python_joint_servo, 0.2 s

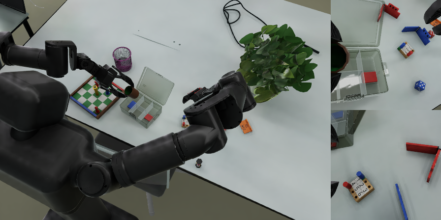R joints 57 -134 -26 -72 -174 57 -12, 480 -289 135, 7 44 -89, -35 -83 -44, 53. L joints -72 47 -81 -125 19 41 -34, 433 -23 150, 25 -62 -75, -87 20 -46, 43. Camera -166 -492 1236, 46 23 -86, 44 -90 0
right.servo_j([0.994, -2.344, -0.456, -1.255, -3.042, 0.991, -0.212])
right.gripper.move(0.053)
left.servo_j([-1.253, 0.819, -1.421, -2.180, 0.337, 0.718, -0.590])
left.gripper.move(0.043)

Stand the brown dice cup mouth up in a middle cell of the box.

right.servo_j([0.966, -2.343, -0.412, -1.272, -3.044, 0.921, -0.289])
left.servo_j([-1.300, 0.709, -1.421, -2.095, 0.379, 0.824, -0.667])
left.gripper.move(0.032)
